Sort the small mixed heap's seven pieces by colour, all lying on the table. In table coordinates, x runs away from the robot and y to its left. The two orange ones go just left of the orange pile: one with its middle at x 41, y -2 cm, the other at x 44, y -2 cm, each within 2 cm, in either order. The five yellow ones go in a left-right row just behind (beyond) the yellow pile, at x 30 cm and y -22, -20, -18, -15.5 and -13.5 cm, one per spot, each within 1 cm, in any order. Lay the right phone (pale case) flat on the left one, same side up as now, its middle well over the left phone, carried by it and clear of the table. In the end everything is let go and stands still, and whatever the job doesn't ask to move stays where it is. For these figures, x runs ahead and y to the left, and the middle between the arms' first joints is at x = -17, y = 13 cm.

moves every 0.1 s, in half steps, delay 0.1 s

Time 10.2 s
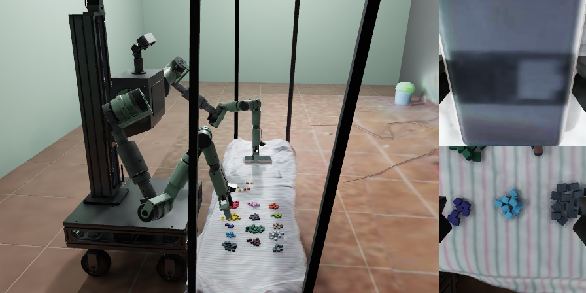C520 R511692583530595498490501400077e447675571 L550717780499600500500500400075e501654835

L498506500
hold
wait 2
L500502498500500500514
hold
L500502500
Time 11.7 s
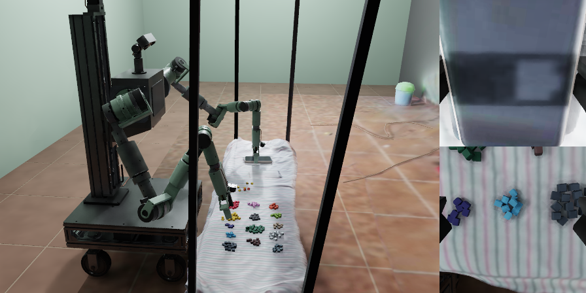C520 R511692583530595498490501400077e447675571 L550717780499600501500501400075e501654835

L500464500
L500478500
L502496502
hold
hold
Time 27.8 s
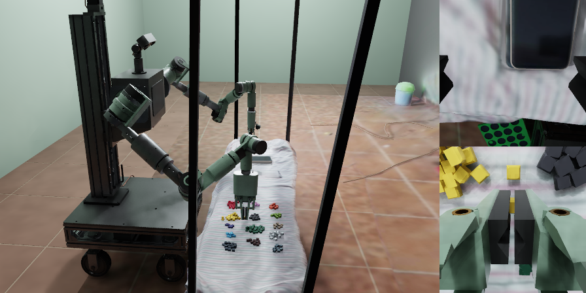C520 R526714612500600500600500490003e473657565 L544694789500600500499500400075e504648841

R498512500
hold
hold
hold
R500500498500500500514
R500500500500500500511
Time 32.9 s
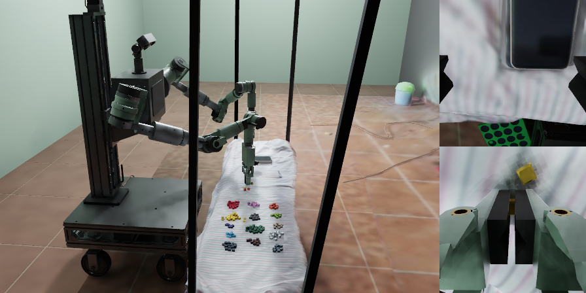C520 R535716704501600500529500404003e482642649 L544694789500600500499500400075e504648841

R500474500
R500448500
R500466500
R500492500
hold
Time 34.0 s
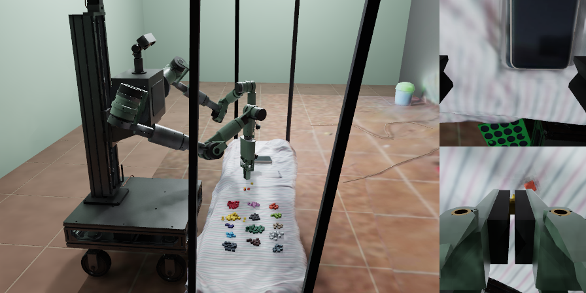C520 R533703688500600501546501411003e484648636 L544694789500600500499500400075e504648841

R487504357498452502498
R488502361500448500498
R489502356500446500498
R486502359498446500498
R487502357498450500498e478514384
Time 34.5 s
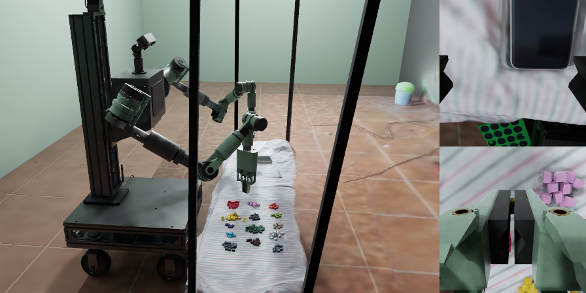C520 R529702648500600501587500450003e483657600 L544694789500600500499500400075e504648841

R486502361500452500498e472510386
R486502361500456500498
R488516363498464500498
R487532369498470500498
R492546418500484500498
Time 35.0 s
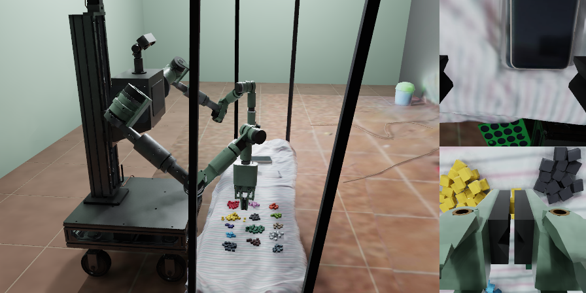C520 R525706612500600500599500489003e475659573 L544694789500600500499500400075e504648841

R495558468
R495546492
R498530498
R500514500
hold
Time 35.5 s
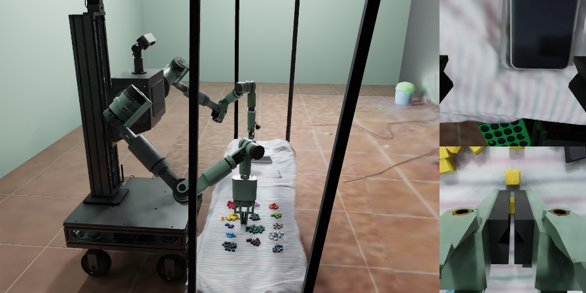C520 R525715607500600501600500490003e469661565 L544694789500600500499500400075e504648841

hold
hold
R498500500500500500514
R500500500500500500511
R500500500500500500509
hold
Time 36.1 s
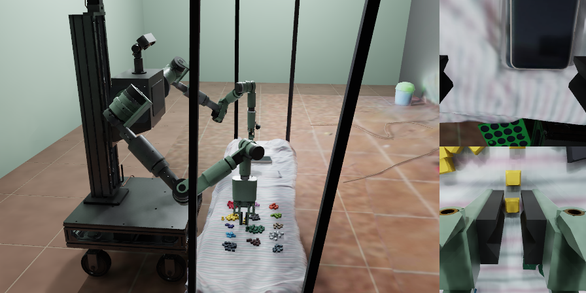C520 R525715607500600500600500490013e469661565 L544694789500600500499500400075e504648841

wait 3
R500480500
R500458500
R505442534500506500500
R511432571500514500500
R515456607502520500500
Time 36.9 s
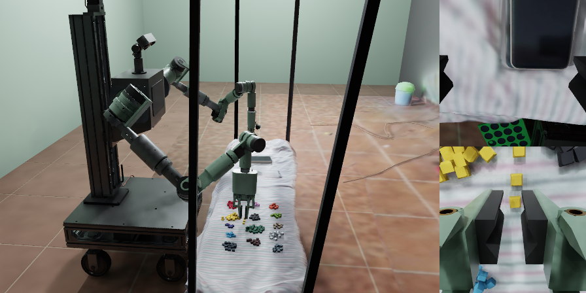C520 R525705614499600500599501484013e474659573 L544694789500600500499500400075e504648841

R517484629502524500500
R518494635502526498500
R516500635502530498500
R516500635502532498500
R516498637502532498500
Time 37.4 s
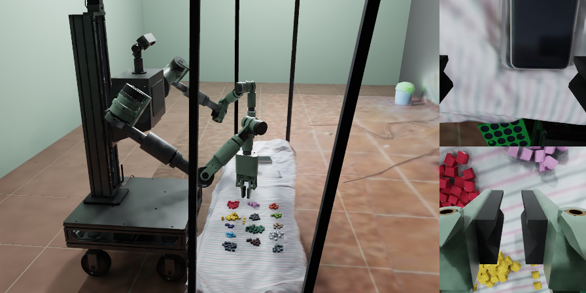C520 R530702649501600501590500456013e483657601 L544694789500600500499500400075e504648841

R514498637502530500500
R516498635504530498500e498478623
R516500637504528498500e494472623
R518500633502528498500
R511506628502522500500
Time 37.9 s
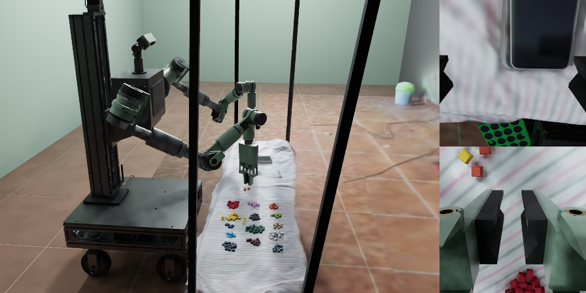C520 R535703684503600502573499431013e484652630 L544694789500600500499500400075e504648841

R510512618500514500500
R509524569500508500500
R503534528
R501520506
R500504502
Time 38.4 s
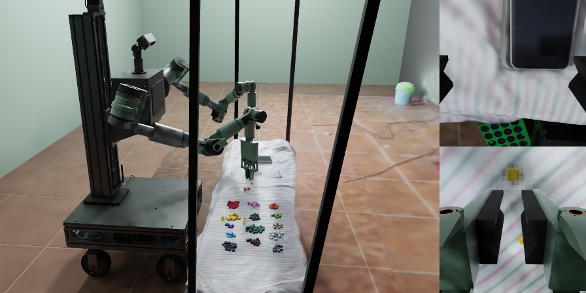C520 R537708700504600503568500426013e484644644 L544694789500600500499500400075e504648841

hold
hold
R511512511500498500511
R524524522500496500511
R518530516500498500508
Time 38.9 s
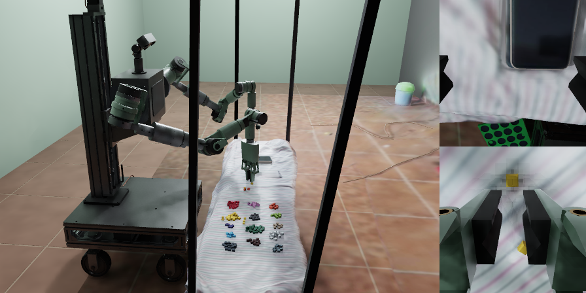C520 R540711702504600503568500427021e484643645 L544694789500600500499500400075e504648841

R509532507
R502524502
R500514502
R500508500
hold
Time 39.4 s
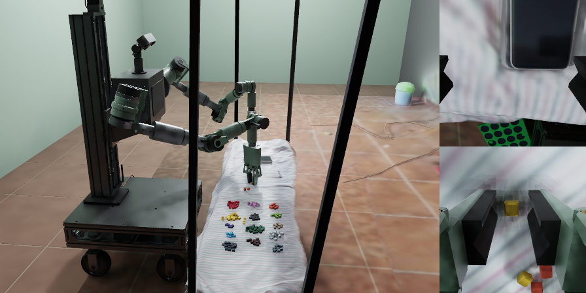C520 R541716704504600503568500427022e484642647 L544694789500600500499500400075e504648841

hold
hold
hold
R500500500500498500478
R500500500500498500478
R500500500500500500489
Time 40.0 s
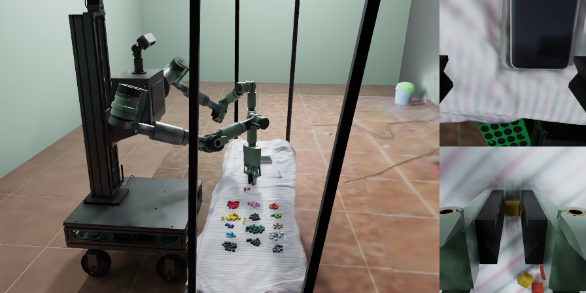C520 R541716704504600504569500428005e484641647 L544694789500600500499500400075e504648841

hold
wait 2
R500474500
R500448500
R502466500
R502490502
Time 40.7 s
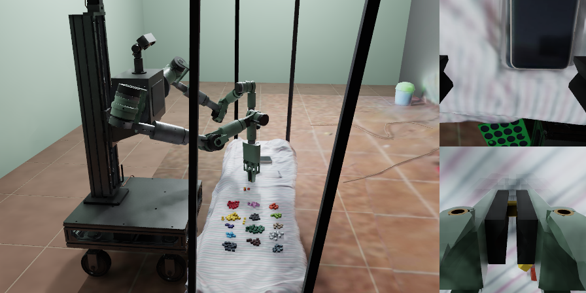C520 R541709704504600503570499428005e485641646 L544694789500600500499500400075e504648841

hold
hold
R495478470500494500496
R488456439498488500496
R482468399498478502496
R477484374498470502496
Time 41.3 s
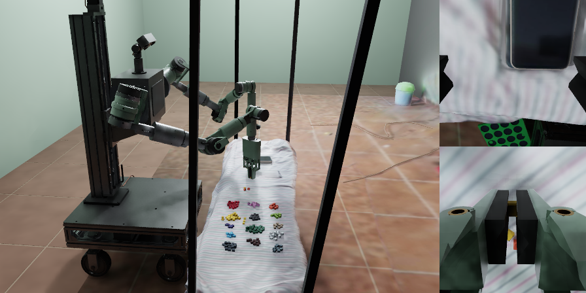C520 R539702693503600504577500436005e485645637 L544694789500600500499500400075e504648841

R476498364498468502496
R476506360496464502496
R480500361498462500496
R478500362498464502496
R478502362496466502496e481526395
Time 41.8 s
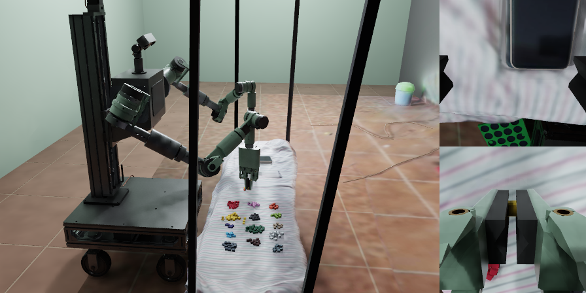C520 R532703656501600502594500467005e484657609 L544694789500600500499500400075e504648841

R476502364496466500496e475522396
R477516372498472500496
R479532373498478502496
R486546423500490502496
R495558466
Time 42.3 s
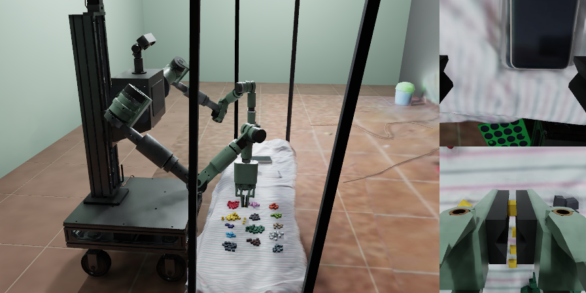C520 R527709624499600500599501489005e477662585 L544694789500600500499500400075e504648841

R495544492
R498528498
R500514500
hold
hold
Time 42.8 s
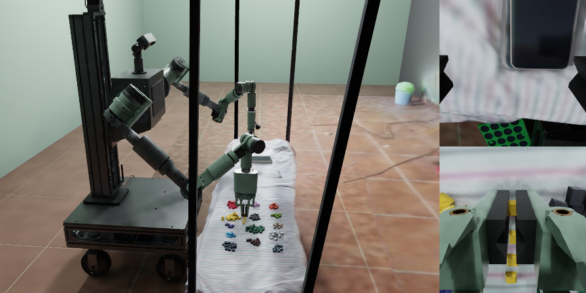C520 R527715624500600501599500490005e473665582 L544694789500600500499500400075e504648841

hold
R500498502500500500514
R500498500500500500509
R500500500500500500508
hold
hold
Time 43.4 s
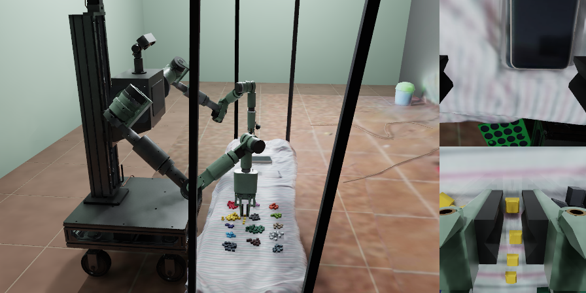C520 R527715624500600501599500490013e473664582 L544694789500600500499500400075e504648841

hold
R500482500
R500464500
R503444530500516500500
R506430560500532498500
R507454590500548498500
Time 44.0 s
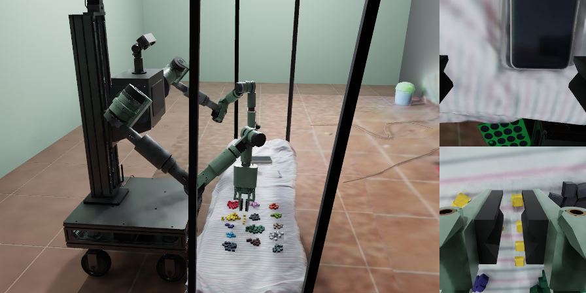C520 R527705629499600500597501477013e477662590 L544694789500600500499500400075e504648841

R507482610500562500500
R507494610500564500500
R507498606500564500500
R504498600500566500500
R504500602500564500500
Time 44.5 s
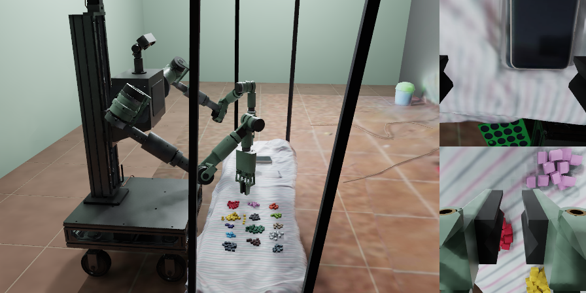C520 R529702657500600499564500423013e480660617 L544694789500600500499500400075e504648841

R505500608500564500500
R507500612500566500500
R505506610502554500500
R504514602500542500500
R500526562500522500500
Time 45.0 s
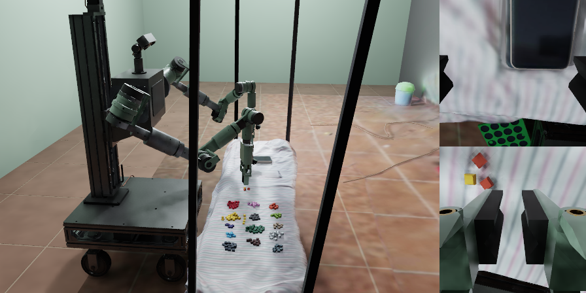C520 R531704685499600500513500401013e478654639 L544694789500600500499500400075e504648841

R500532524500506500500
R500522504e505504489
R500506500e509500487
hold
hold
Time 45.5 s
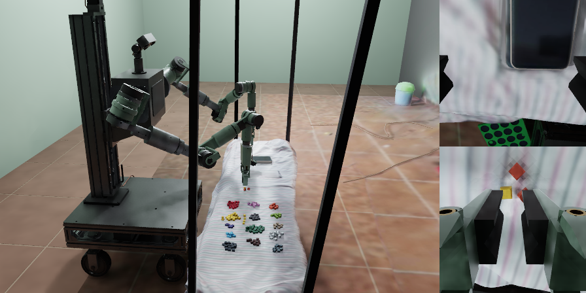C520 R531709689499600500510500400013e478652642 L544694789500600500499500400075e504648841

hold
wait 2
R518510500500500500510
R538522498500500500510
R528530497500500500508
R514532499
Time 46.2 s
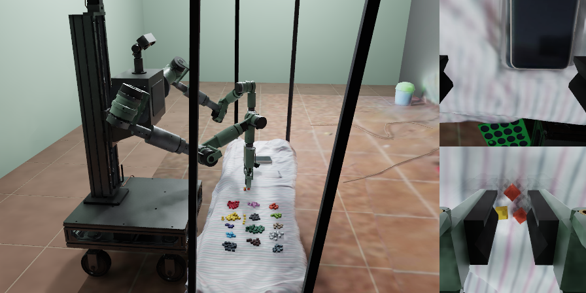C520 R536712688500600500510500400022e479651642 L544694789500600500499500400075e504648841

R504526500
R500516500
R500508500e505502489
Re507500489
hold
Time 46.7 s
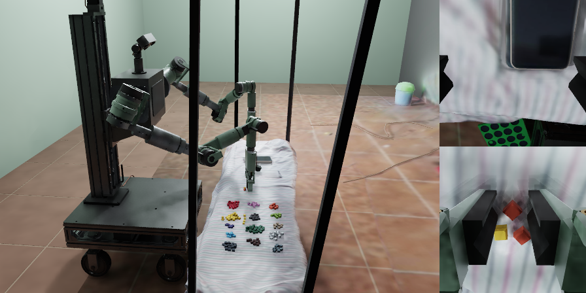C520 R536716689499600500510500400022e479651641 L544694789500600500499500400075e504648841

hold
hold
R498500500500500500495
R500500500500500500495
R500500500500500500492
R500500500500500500493
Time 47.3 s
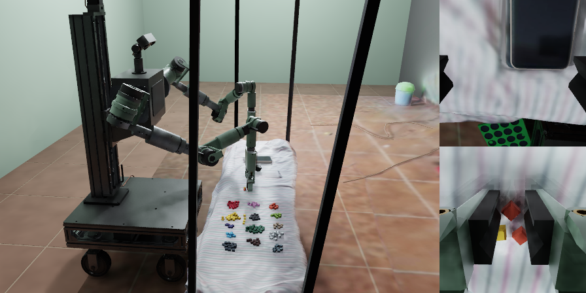C520 R537716688500600500510500400015e480651641 L544694789500600500499500400075e504648841

R500500500500500500494
R500500500500500500495
R500500500500500500495
R500500500500500500495
R500500500500500500495
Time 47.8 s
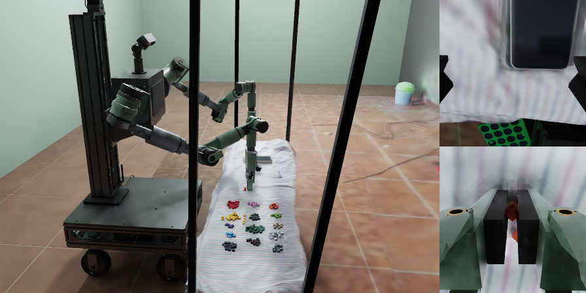C520 R537716688500600500510500400006e480651641 L544694789500600500499500400075e504648841

R500500500500500500495
R500474500500500500506
R500448500
R500466500
R500492500
hold
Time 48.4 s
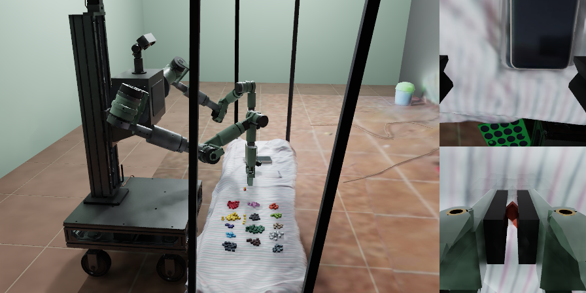C520 R537709688500600500510500401006e482649640 L544694789500600500499500400075e504648841

hold
R516478482500480498500
R531458465500460498500
R541468454500448498500
R547482449500438498500
R547488447500436498500
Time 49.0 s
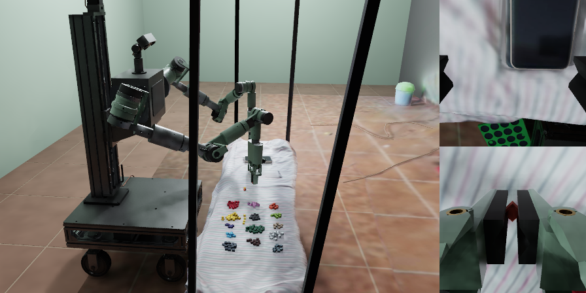C520 R544704679501600500548500412006e487646634 L544694789500600500499500400075e504648841

R545494449500438498500
R543498451500438498500
R541498452500438498500
R545502447500438498500
R549504445500438498500
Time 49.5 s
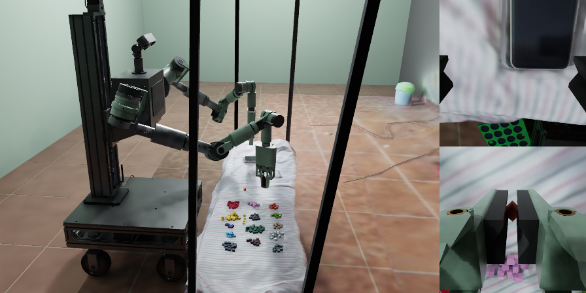C520 R556703666502600501591498458006e494642623 L544694789500600500499500400075e504648841

R548522443498444498500e509492475
R548540441500452498500e504498479
R529546465500478498500
R507546487
R500534500
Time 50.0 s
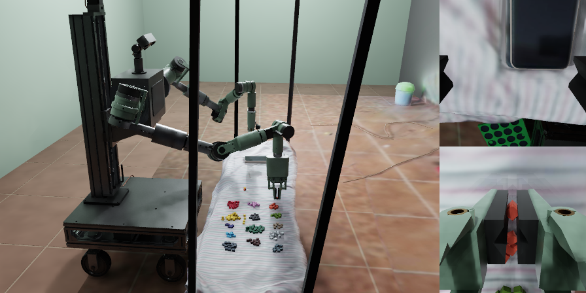C520 R565712654504600501599497489006e496640617 L544694789500600500499500400075e504648841

R500522500
R500510500
hold
hold
hold
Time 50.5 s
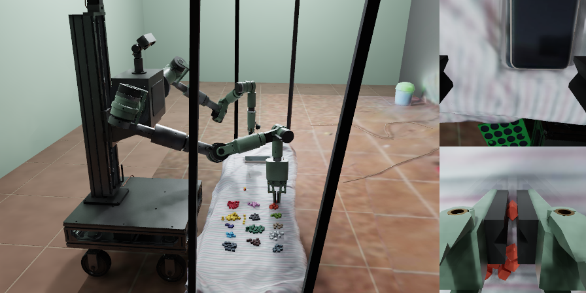C520 R565715655504600501599496489006e495641617 L544694789500600500499500400075e504648841

R500500500500498500514
R500500500500500500508
R500500502500500500505
hold
hold
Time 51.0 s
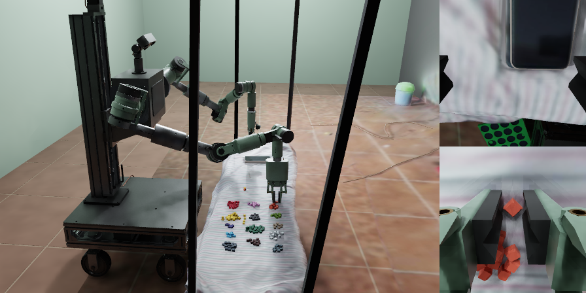C520 R565715655504600501599496490014e495641617 L544694789500600500499500400075e504648841

hold
R500484500
R498466500
R475446515500508502500
R455430533500514502500
R427454554500522502500
R409484570500532502500e457546553
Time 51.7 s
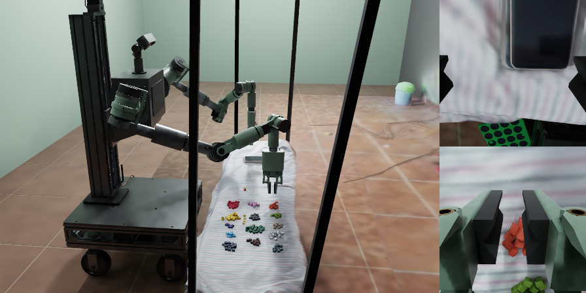C520 R559703659503600501598497481014e494642619 L544694789500600500499500400075e504648841

R401498576500532504500e448548564
R397506579499532506500
R410510567498526502500
R420516562500518502500
R452528537500510502500
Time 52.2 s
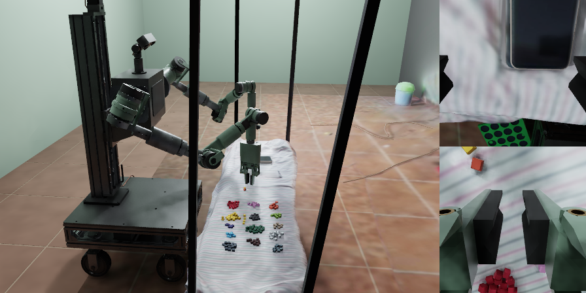C520 R532704680500600500588500452014e482653633 L544694789500600500499500400075e504648841

R481536514
R496520502
R498504500
hold
hold
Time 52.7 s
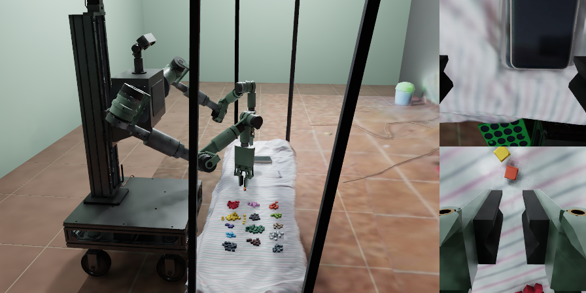C520 R529708682499600500588501452014e478656635 L544694789500600500499500400075e504648841

R505516510500500500509
R508532519500500500509
R505532514500500500508
R500530504
R500522500
R500514500e505504487
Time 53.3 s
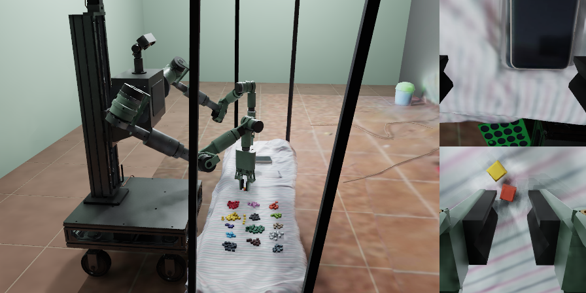C520 R530715684500600500587500451022e477657636 L544694789500600500499500400075e504648841

R500506500e507500487
hold
hold
hold
R500500500500500500495
R500500500500500500495
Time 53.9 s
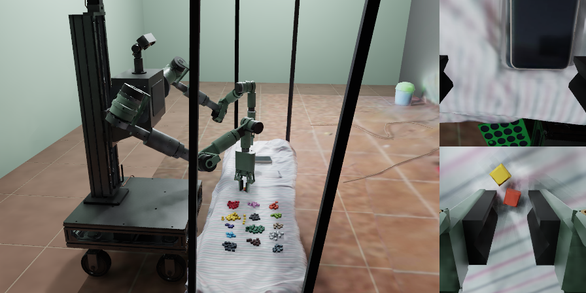C520 R530716685500600500587500451021e478657635 L544694789500600500499500400075e504648841

R500500500500500500495
R500502500500500500493
R500500500500500500495
R500500500500500500494
R500500498500500500495
